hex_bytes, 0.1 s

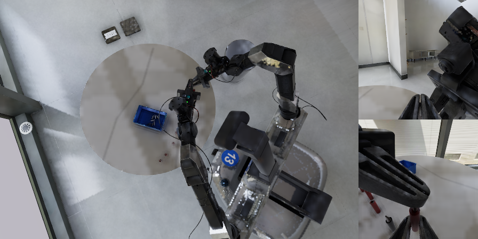R 60 985 363, -77 58 -27, -34 0 94, 10. L 55 936 359, 15 22 96, 99 -1 -15, 3. Camera 1508, 0 98 19, 100 0 0

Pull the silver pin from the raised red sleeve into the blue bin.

800800800800800800FFF7FB805801800800800FFF
